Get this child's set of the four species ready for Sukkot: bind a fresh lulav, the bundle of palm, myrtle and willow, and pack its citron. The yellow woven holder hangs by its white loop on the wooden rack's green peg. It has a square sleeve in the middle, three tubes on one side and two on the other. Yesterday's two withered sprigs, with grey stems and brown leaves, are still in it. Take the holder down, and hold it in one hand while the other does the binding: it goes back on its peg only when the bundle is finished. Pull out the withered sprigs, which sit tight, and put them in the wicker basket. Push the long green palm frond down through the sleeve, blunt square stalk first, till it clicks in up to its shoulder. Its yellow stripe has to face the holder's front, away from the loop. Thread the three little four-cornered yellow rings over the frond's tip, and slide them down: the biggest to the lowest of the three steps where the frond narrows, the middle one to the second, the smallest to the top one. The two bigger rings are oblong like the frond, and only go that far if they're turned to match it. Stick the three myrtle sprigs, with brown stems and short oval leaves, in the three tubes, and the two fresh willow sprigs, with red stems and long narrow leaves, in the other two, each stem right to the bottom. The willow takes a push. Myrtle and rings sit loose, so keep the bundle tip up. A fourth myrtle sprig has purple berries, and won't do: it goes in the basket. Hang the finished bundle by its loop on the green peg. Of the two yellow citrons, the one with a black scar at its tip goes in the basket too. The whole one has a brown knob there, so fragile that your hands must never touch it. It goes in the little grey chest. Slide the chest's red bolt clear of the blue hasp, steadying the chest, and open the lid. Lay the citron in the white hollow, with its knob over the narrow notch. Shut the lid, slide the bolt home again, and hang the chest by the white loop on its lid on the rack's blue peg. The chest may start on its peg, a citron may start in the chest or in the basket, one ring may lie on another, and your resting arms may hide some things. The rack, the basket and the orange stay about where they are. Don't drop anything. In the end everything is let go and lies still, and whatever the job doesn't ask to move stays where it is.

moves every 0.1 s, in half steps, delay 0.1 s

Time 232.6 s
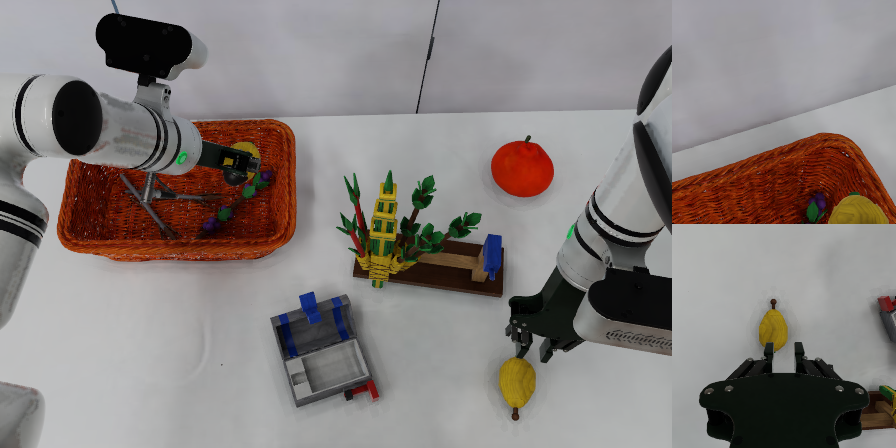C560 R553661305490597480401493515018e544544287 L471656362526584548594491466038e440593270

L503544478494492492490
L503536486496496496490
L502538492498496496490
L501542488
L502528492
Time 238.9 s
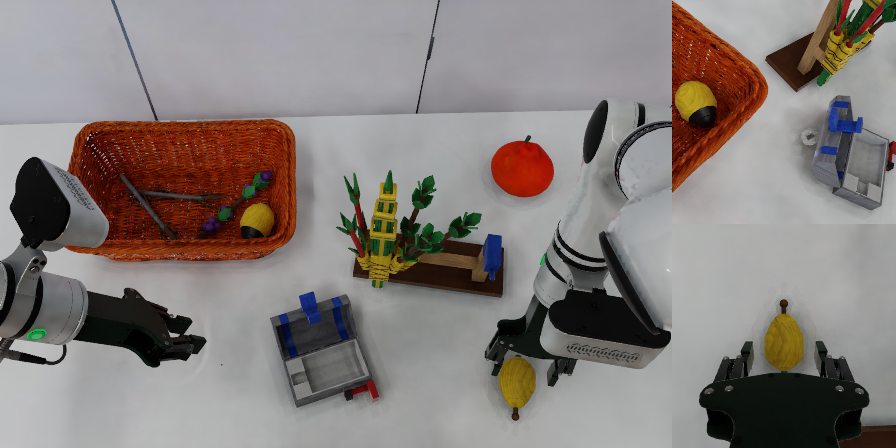C560 R555678305495596474402500518057e548564287 L464655307554583516560476424023e418605245

R500510500
R502512500
R500514500
R500512498
R500512498
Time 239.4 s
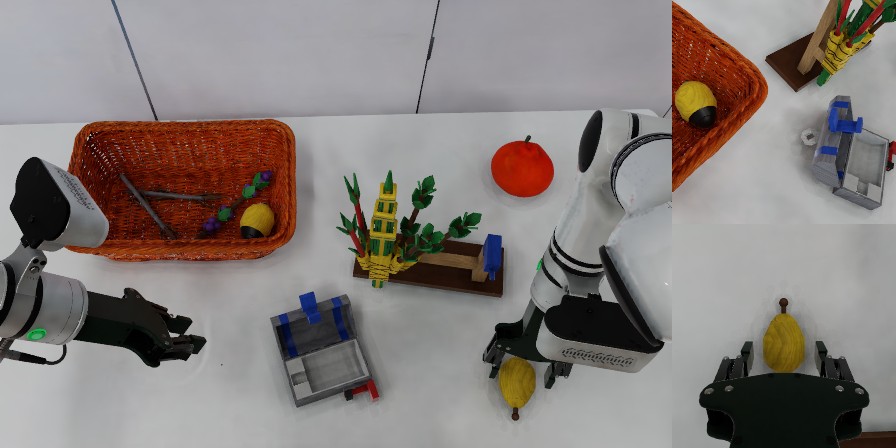C560 R555681305495597474402500518057e549567287 L464655307554583516560476424023e418605245

R502514500
R502510498
R500510498
R500514500
R500512500
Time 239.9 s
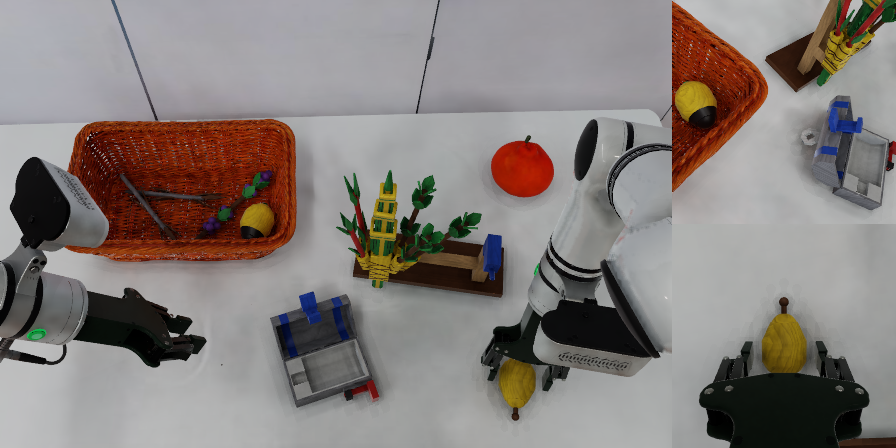C560 R555684305495597475402500518057e550570286 L464655307554583516560476424023e418605245

R500506496500498500460
R500502498500498500460
R498500502500500500460
R498500502500500500460
R500500498500500500460
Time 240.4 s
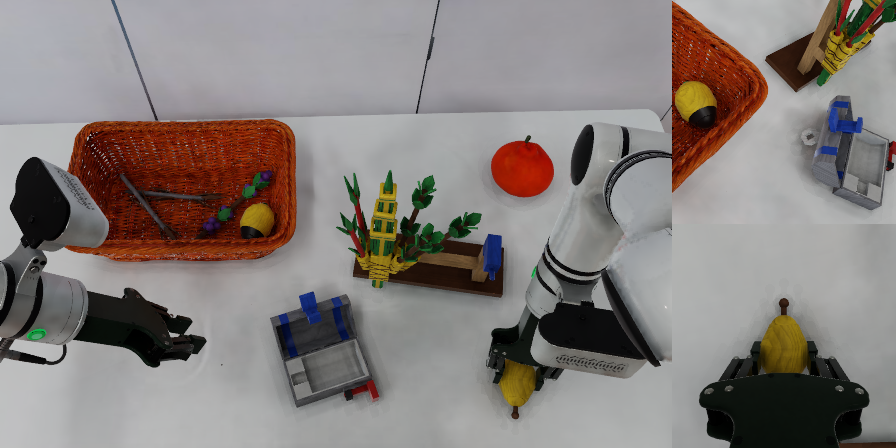C560 R555685305496597474401500517041e551571286 L464655307554583516560476424023e418605245

R500500500500500500460
hold
hold
hold
hold
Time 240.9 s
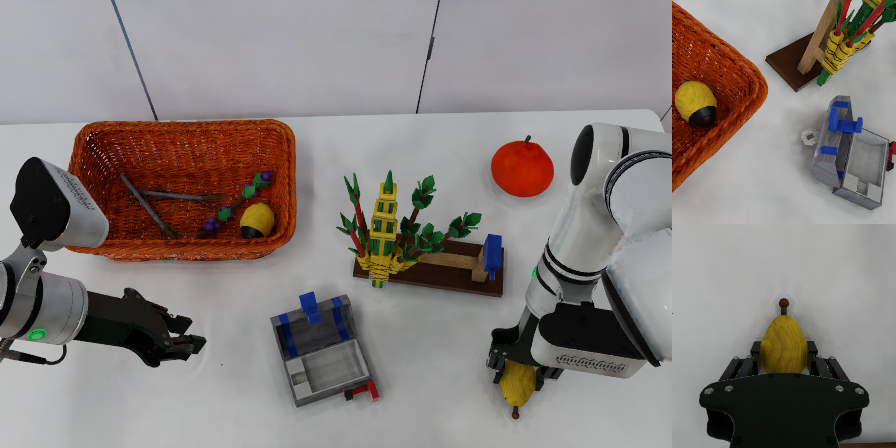C560 R555685305496597474401500517041e551571286 L464655307554583516560476424023e418605245

R500476500
R500454500
R480442509504508502490
R465442512504516502490
R442458509504528504490
R430476508504536504490
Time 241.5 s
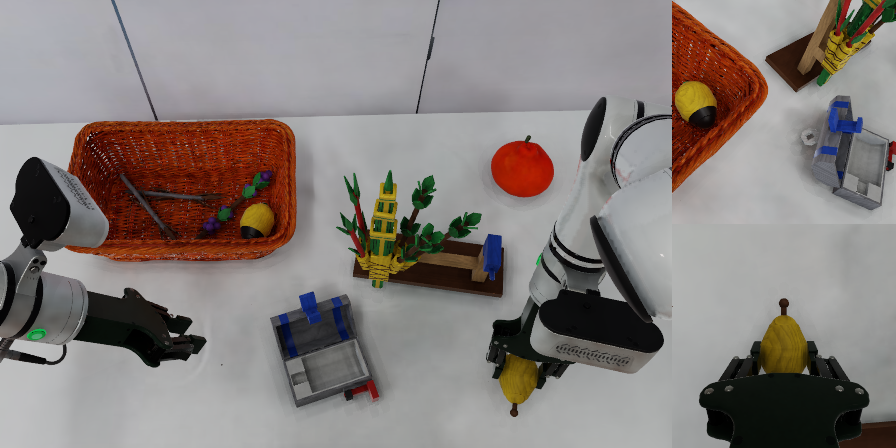C560 R551675304493596475403500526041e545560287 L464655307554583516560476424023e418605245

R426488502504538504490
R426492504504536502490
R426492502504536504490
R426492502504536504490
R430492502502538502490
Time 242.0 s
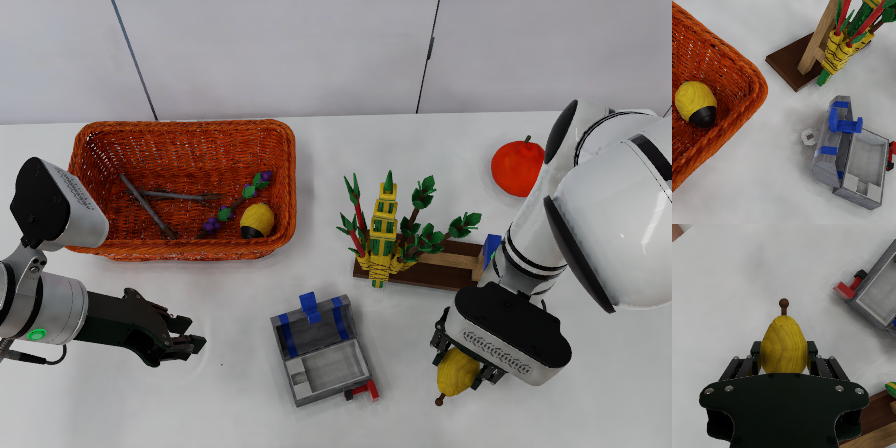C560 R533672304483597481418497557041e537552286 L464655307554583516560476424023e418605245

R426492502504538504490
R428494500504536504490
R430492500504536502490
R428492502504538502490
R430492502502536504490
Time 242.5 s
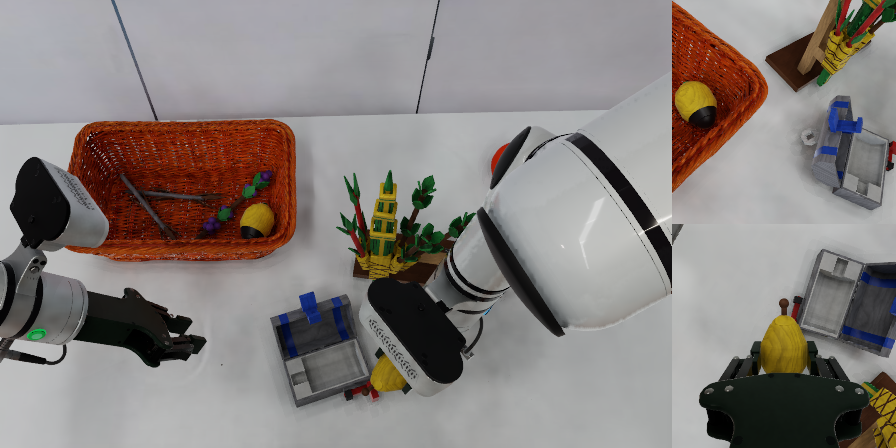C560 R518671303476597489440494580041e529547282 L464655307554583516560476424023e418605245

R456496502502520502490
R464500504502516502490
R462504502502520502490
R458502502502518502490
R476502501502510500490
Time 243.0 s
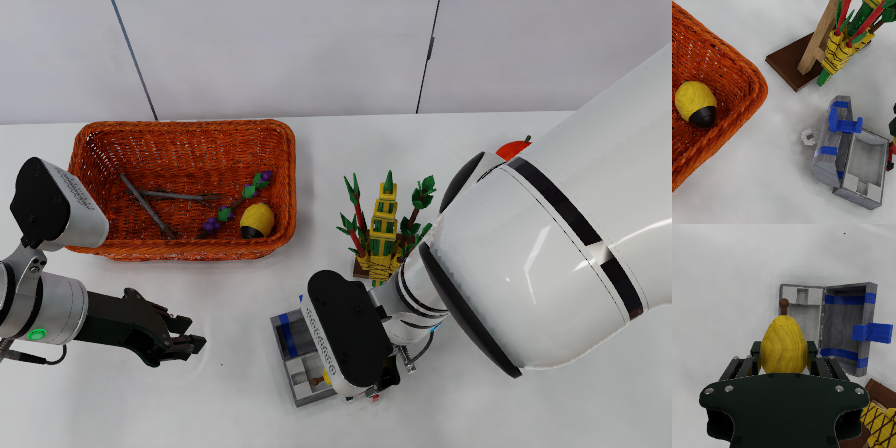C560 R504670304472596497463492592041e523546278 L464655307554583516560476424023e418605245

R488510505
R494516508
R496518508
R498516506
R498514504
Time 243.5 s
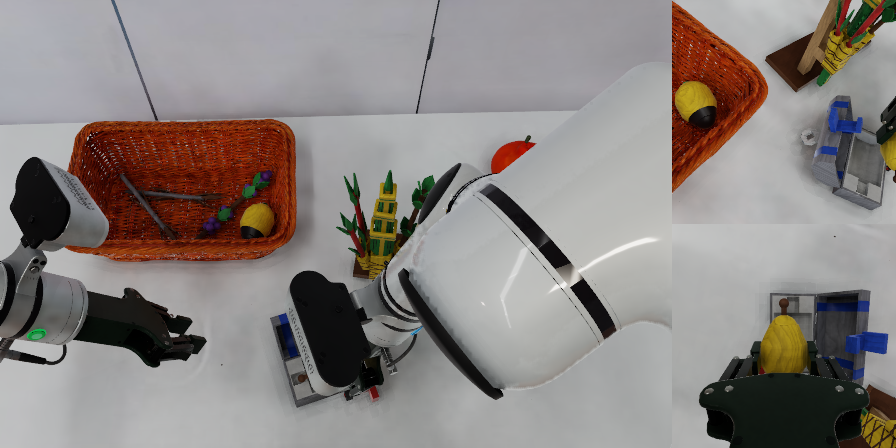C560 R502673305472596499465491593041e521548277 L464655307554583516560476424023e418605245

R496514506
R496514506
R498510502
R500504500
hold
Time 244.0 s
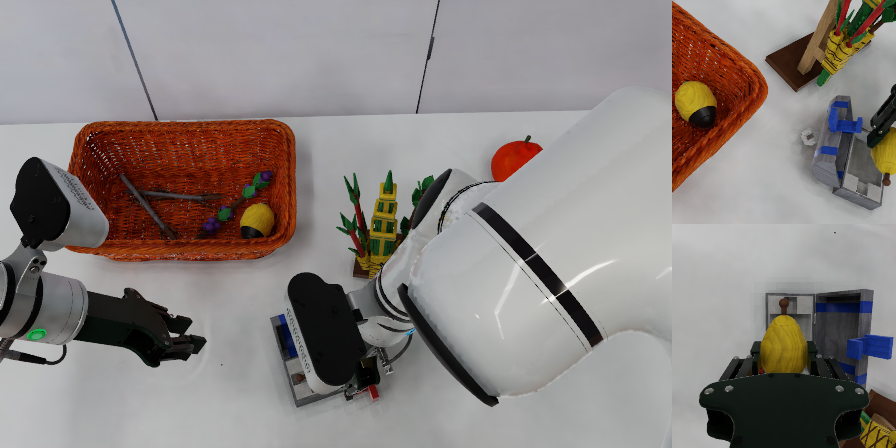C560 R501676306472596499465491593041e521551278 L464655307554583516560476424023e418605245

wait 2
R500506504500502500490
R500512506
R500510504
R500508502
R498510504
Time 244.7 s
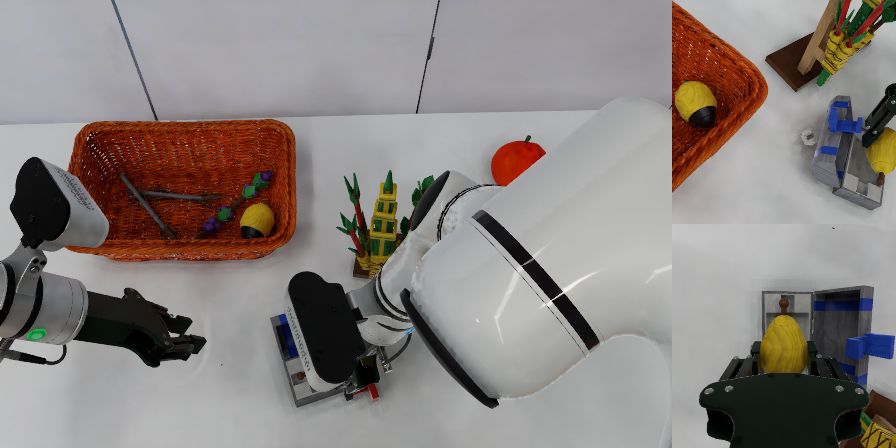C560 R501677307472596499466491594041e522553278 L464655307554583516560476424023e418605245

R498510504
R498510502
R498512502e515508509
R500510502e515504509
R500508508
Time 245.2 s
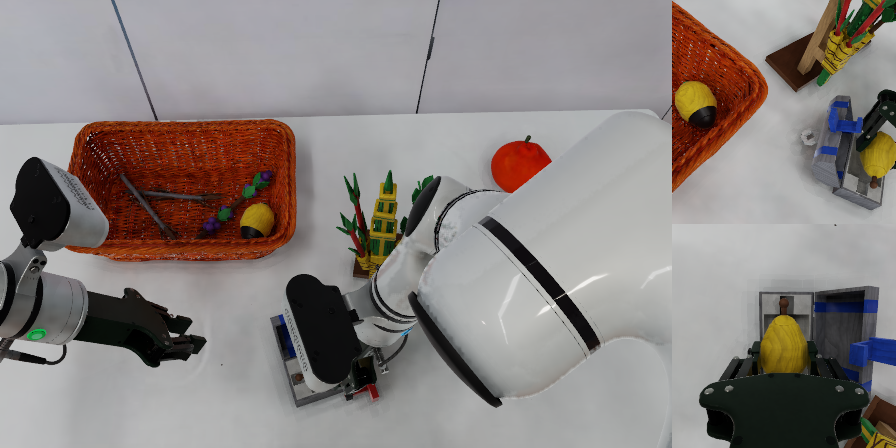C560 R500680307473596498466492594041e523556279 L464655307554583516560476424023e418605245

R499510510
R498508502
R500504498
hold
hold
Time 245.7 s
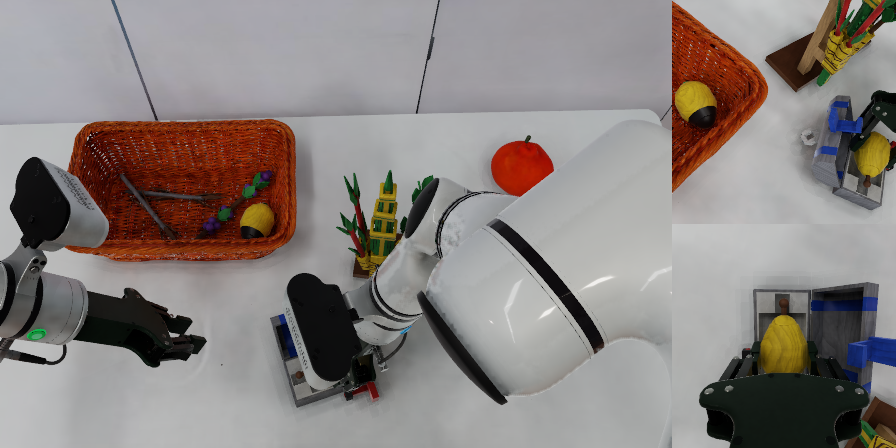C560 R500682308472596499466492594041e524557279 L464655307554583516560476424023e418605245

hold
hold
R500500500500500500514
R500500500500500500508
R500500500500500500506
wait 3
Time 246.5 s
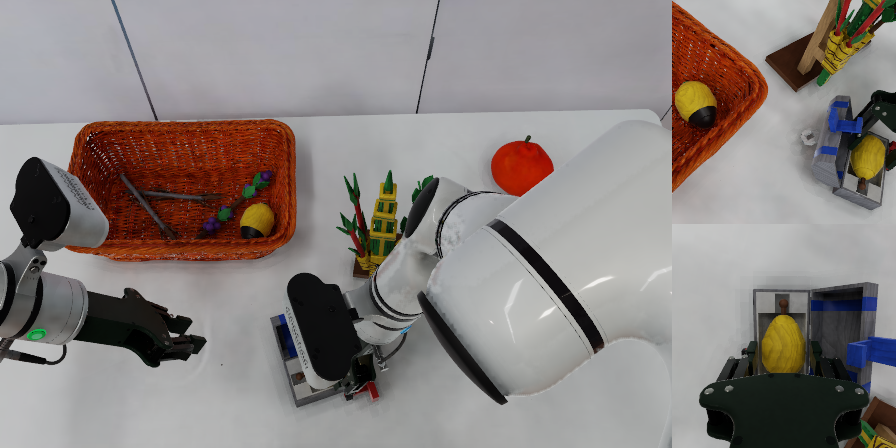C560 R500682308472596499466492594048e524556279 L464655307554583516560476424023e418605245

R504480492
R505458484
R505438486
R509430487504500502500
R534446496510486499460
R556464505514476499460
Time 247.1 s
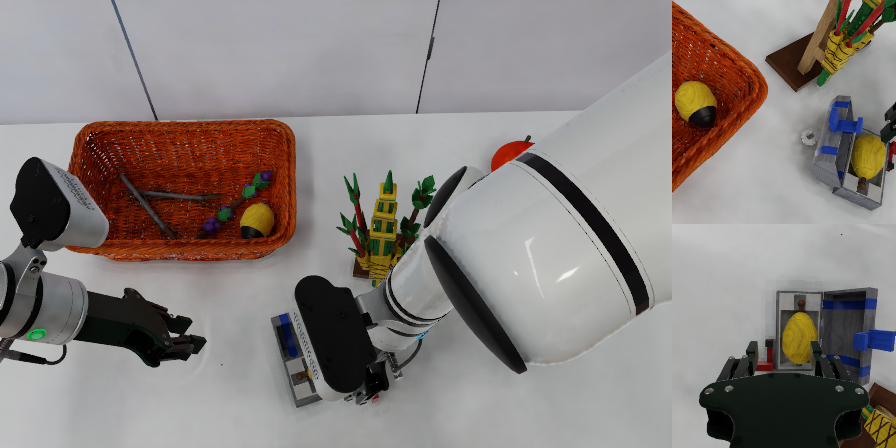C560 R503672303473596498465492593048e523546279 L464655307554583516560476424023e418605245

R544482508510486499464
R544492508508486500484
R550496507510476499500
R546498506508486498500
R534496506506490500500
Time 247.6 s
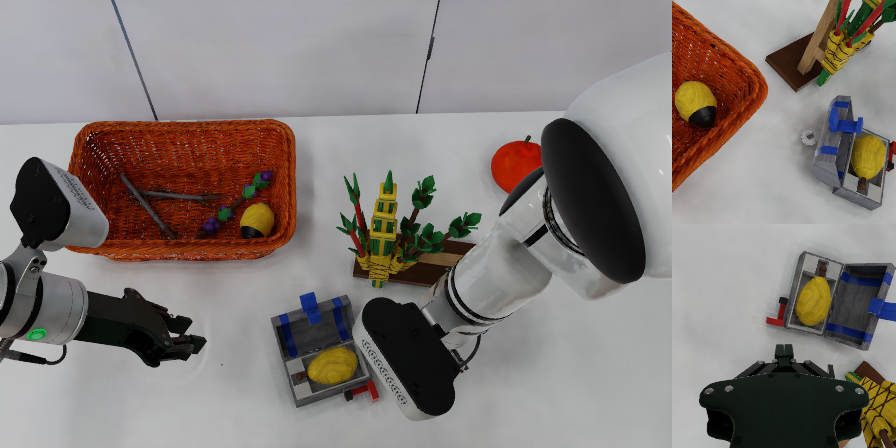C560 R517668304475597502445484582000e533538282 L464655307554583516560476424023e418605245

R532496504508486500500
R536498506508488500500
R528498504504492500500
R520498505504494500500
R516498501504494500500
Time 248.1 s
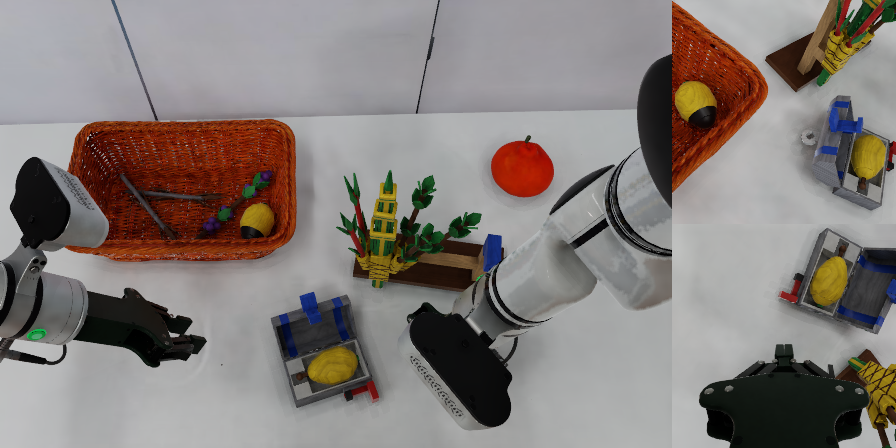C560 R524667305475597505436480574000e541536285 L464655307554583516560476424023e418605245

R514498501502496500500
R514498503502496500500
R514498503504492500500
R516498503504494500500
R512498501
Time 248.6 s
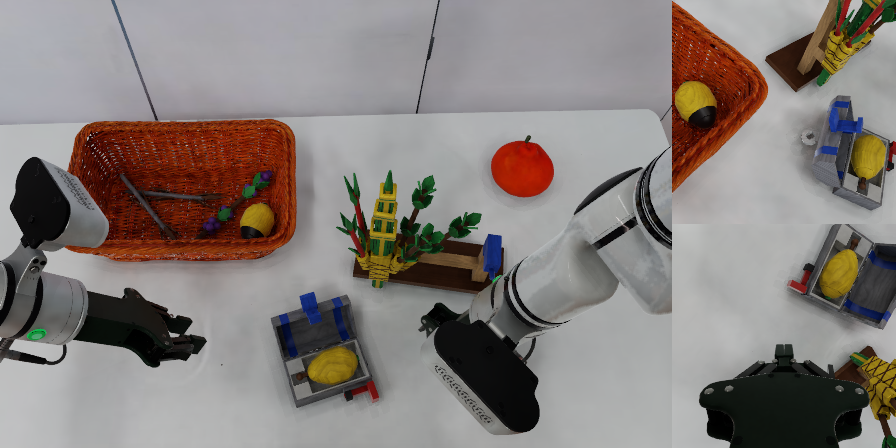C560 R528667305475597506432478570000e545536285 L464655307554583516560476424023e418605245

R506500502
hold
hold
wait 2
Le474488495
Le448472495
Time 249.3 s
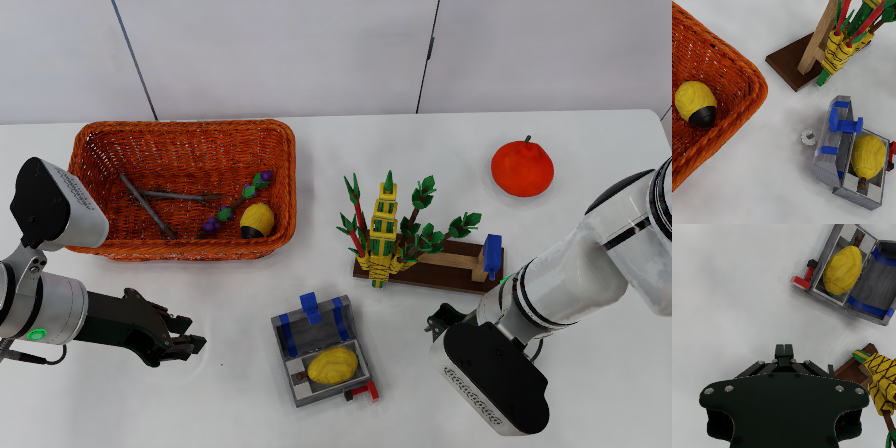C560 R529667305475597506431478569000e547536286 L464655307554583516560476424023e417605245

L492500504e436462493
L494500502e436454497
Le434446500
L498502496e432436502
L496502496e434428506
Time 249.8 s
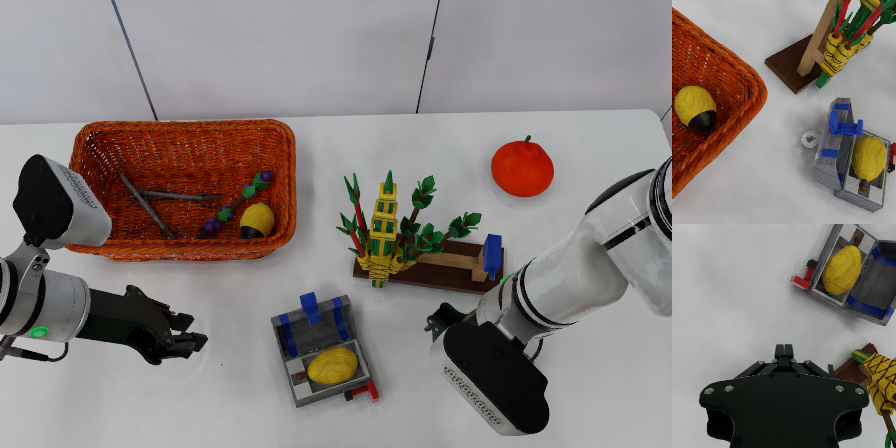C560 R529667305475597506431478569000e547536286 L464655308554583517559477423023e405597245

L496502494e438422509
L494504494e443418513
L494504494e451412519
L492504496e457408522
L490504499e465406526
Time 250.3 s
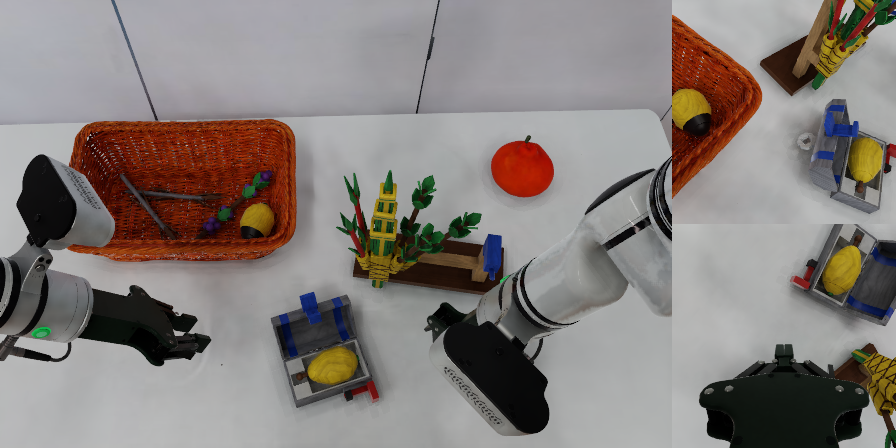C560 R529667306475597506431478569000e547536286 L465655308554582516558477422023e395583248

L488504501e475416525
L486502503
L486506501
L490508497
L494504498
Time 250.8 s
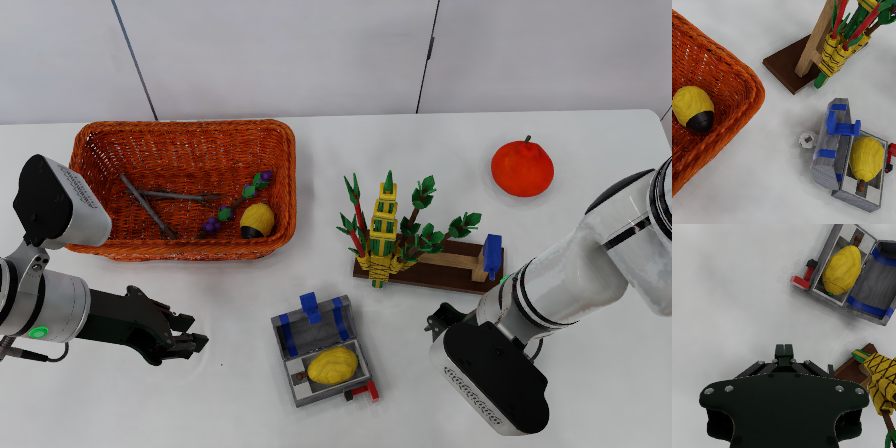C560 R529667306475597506431478569000e547536286 L464655308554583516559476423023e391573251

L496504498
L498504498
L498502496
hold
hold
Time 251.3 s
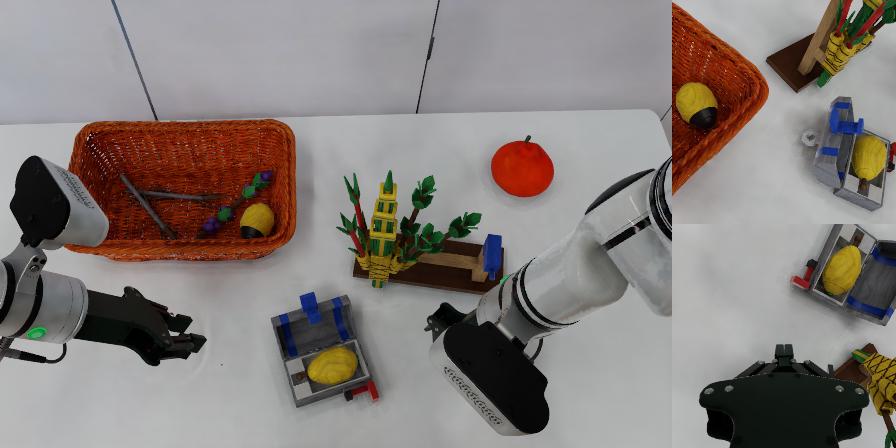C560 R529667306475597506431478569000e547536286 L464655308554583516560476424023e391571252

hold
hold
hold
L519506517500498492500
L536510532499494484500
L554514539497492480500
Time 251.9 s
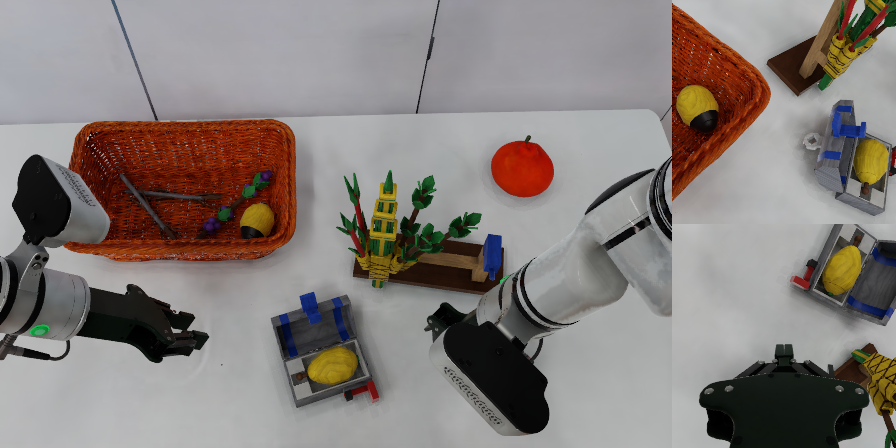C560 R529667306475597506431478569000e547536286 L465656310556581517560474424023e392572252

L562516541499492478500
L562514537499492478500
L558516527499494482500
L551516521501496486500
L545514518501496488500
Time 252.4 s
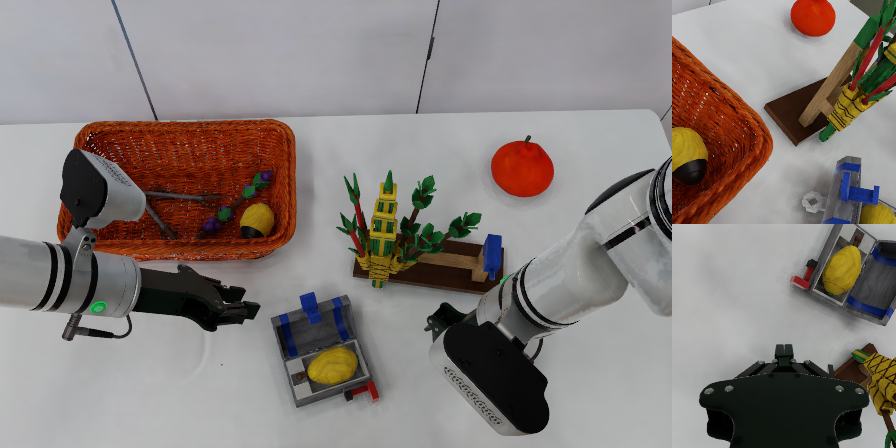C560 R529667306475597506431478569000e547536286 L477659318566572520560465428023e400583256

L535512514501496490500
L525508509502498494500
L518510505
L516510505
L514510505
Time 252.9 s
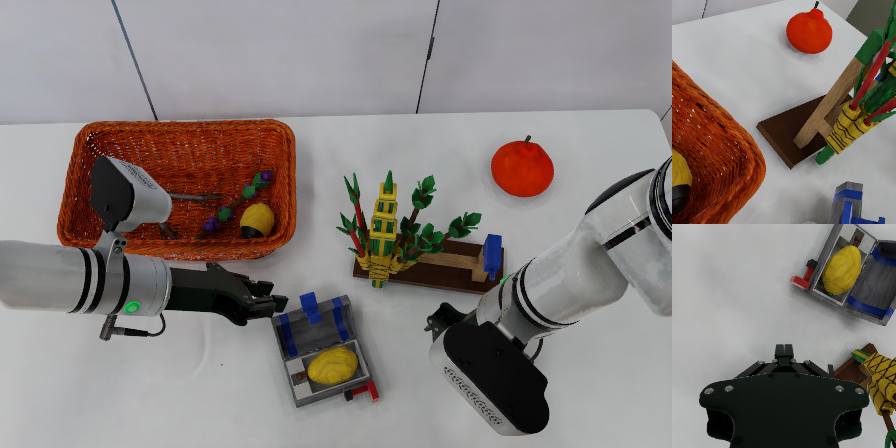C560 R529667306475597506431478569000e547536286 L485662322570567523559463428023e405588257

L512512503
L512512503
L514510501
L512510503
L506508502
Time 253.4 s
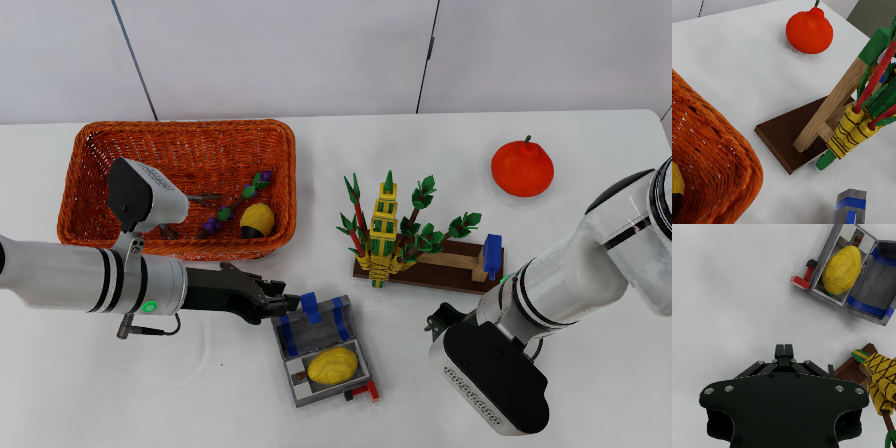C560 R529667306475597506431478569000e547536286 L487664323570567523559463428023e408590258

L502504500
hold
hold
L512514503
L524526507500500498500
L530522504504502498500
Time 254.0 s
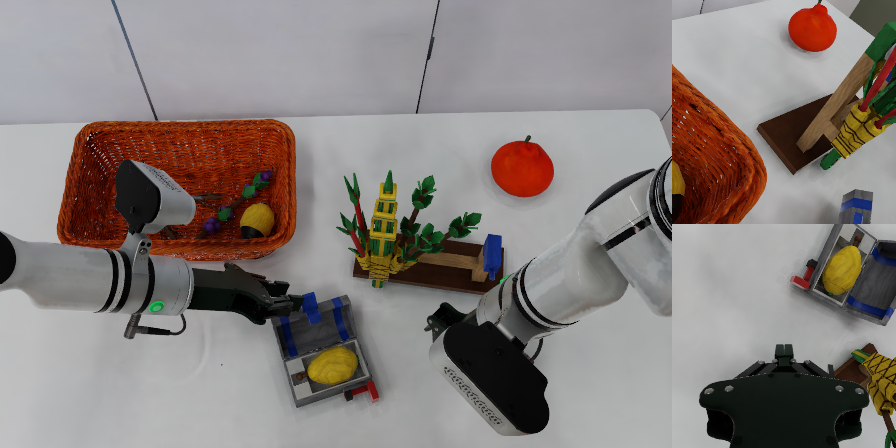C560 R529667306475597506431478569000e547536286 L489667324570567523559463428023e410591259

L528514500506504500500
L518502493514512503493
L511494483522518505493
L507492478526522507494
L501494480527524511500
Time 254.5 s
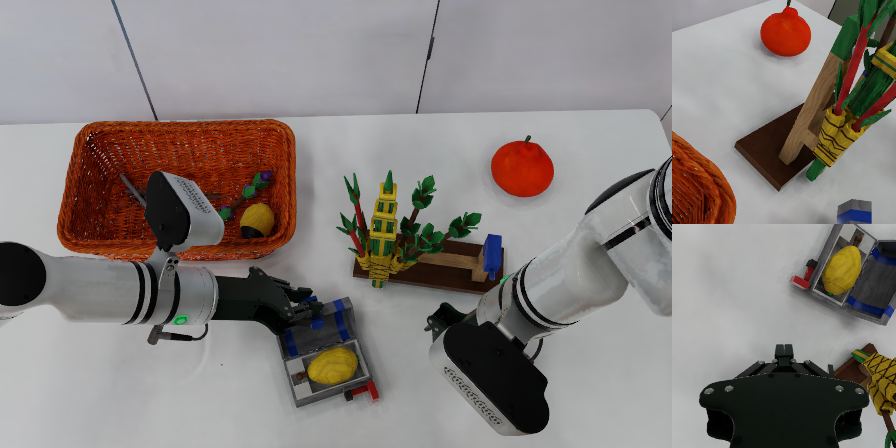C560 R529667306475597506431478569000e547536286 L495668322572565524551474418017e412594258

L503494480527524511500
L503494478529526510500
L504498472529524510500
L506500470528524508500
L506502470528526508500
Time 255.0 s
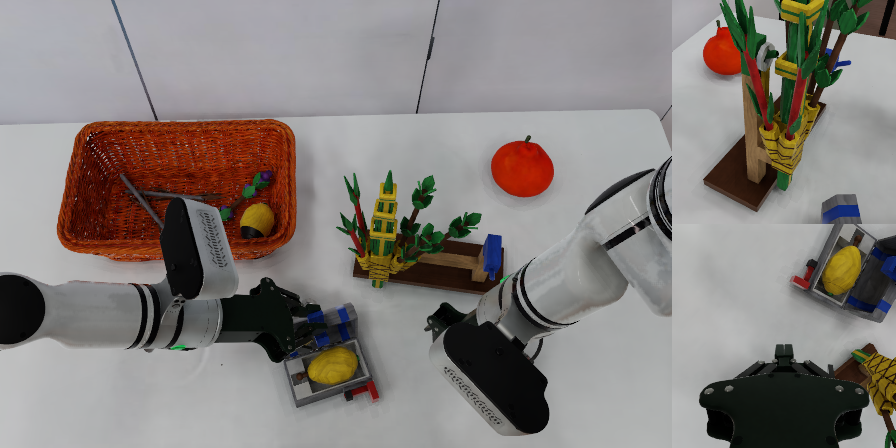C560 R529667306475597506431478569000e547536286 L497667316571565525532501405016e408594254

L506504470527524509500
R498500500504490500500 L508506472527524509500
R496502498508480498500 L507508474528524508500
R496504496510476497500 L507508476528524508500
R494504496514472497500 L511510473527524509500
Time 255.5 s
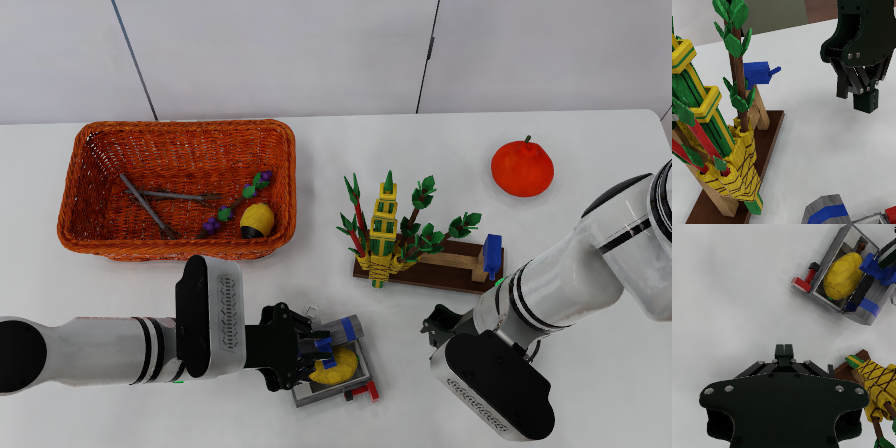C560 R528667306475596508424475560000e549535286 L498668309572565525508528404016e407596249

R496504498514470497500 L511512475527524509500
R500504498514472497500 L511514475527524509500
R500506500514470497500 L509514477527524509505
R504506498512472497500 L509514479527524511505
R502506498514470497500 L509516483527524509505
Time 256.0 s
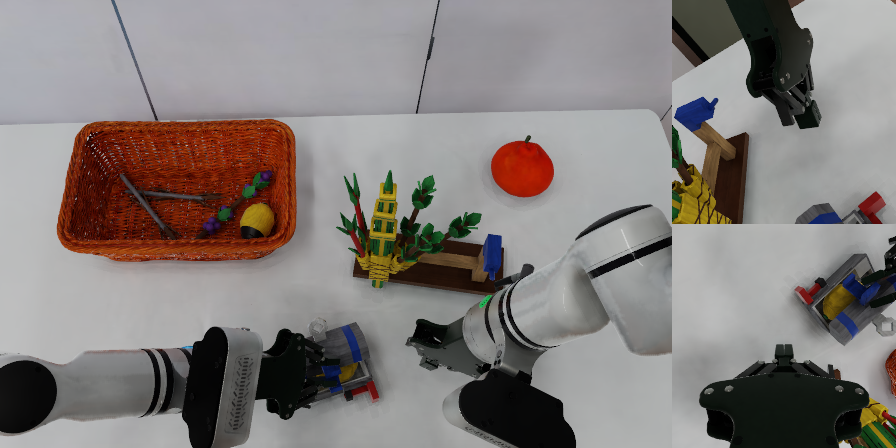C560 R526668305474596513410471531000e561538287 L501671303572565525484551415018e407598246

R498506496514470497500 L509516485528526506500
R504508496514470495500 L507518486526522507500
R500508496514468497500 L507518486526522507500
R496506494514468497500 L507518488527524509500
R498506496514468497500 L505518490525522509500
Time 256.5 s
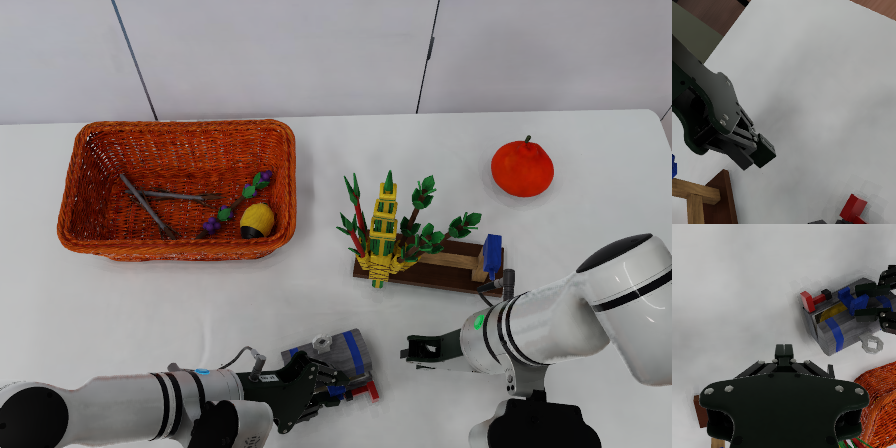C560 R525669305472594517404471503000e571543287 L502675300573564525463568436021e408600243

R494506494514468497500 L506518492527524509500
R496506496514470497500 L504520492524522507500
R496504494508482498500 L504510494514512503500
R498504496504490500500 L504508494510508503500
R494502496504488500500 L504510496516512505500
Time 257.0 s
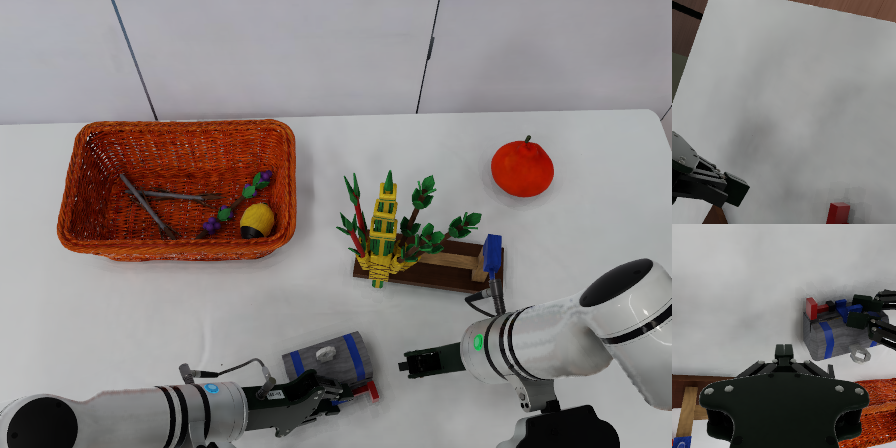C560 R524670305469593521407475475000e576547286 L503680298573564525447576462021e410603241

R496504494504488500500 L504514494518514505500
R498502496502492500500 L502510496510506503500
R500502494 L502508498508506504500
R498502496 L502510498514512505500
L502508498508506504500
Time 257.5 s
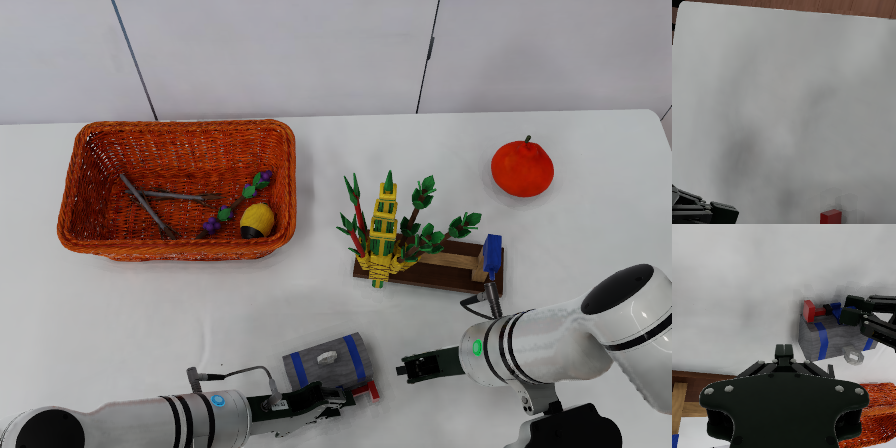C560 R523671305468592521408475468000e577548286 L503682297572564526440577478021e412604240

hold
hold
hold
hold
R481508489 L484484493
R463516478500498498500 L465468486
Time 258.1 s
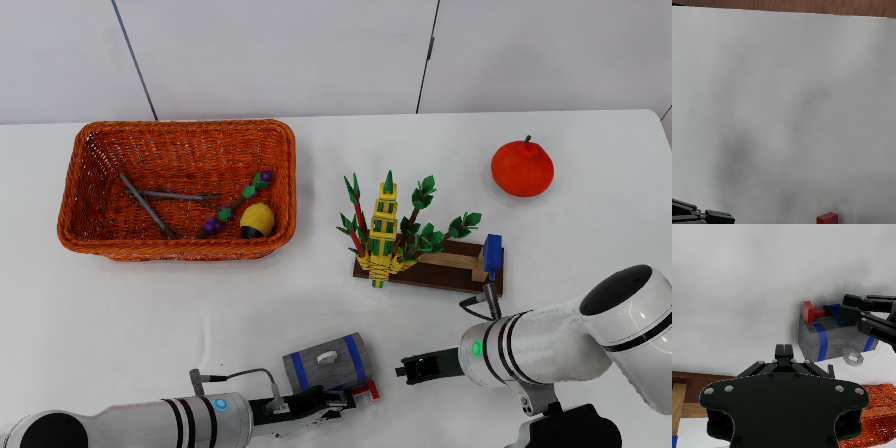C560 R523671304468592521408476468000e577548286 L504683297572564527439577480021e412605239

R465534476 L451458491497500510500
R481548485 L454450496495500518500
R496534494 L475448521498504530511
R496512494 L494460528494504538511
L508460536494506540508
